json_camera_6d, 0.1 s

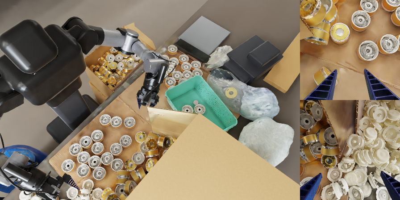R -353 445 981, 70 60 38, -45 79 -42, 103. L -33 52 1248, -26 82 50, -94 -34 6, 50. Camera 1288, 0 -45 -89
{"right": {"position": [-0.353, 0.445, 0.981], "rotation": [0.547, -0.122, -0.828, -0.453, 0.789, -0.416], "gripper": 0.103}, "left": {"position": [-0.033, 0.052, 1.248], "rotation": [-0.220, 0.456, -0.862, -0.940, -0.335, 0.063], "gripper": 0.050}}

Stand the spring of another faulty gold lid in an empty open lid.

{"right": {"position": [-0.353, 0.445, 0.981], "rotation": [0.547, -0.122, -0.828, -0.453, 0.789, -0.416], "gripper": 0.103}, "left": {"position": [-0.108, 0.118, 1.252], "rotation": [-0.322, 0.418, -0.849, -0.874, -0.477, 0.096], "gripper": 0.051}}
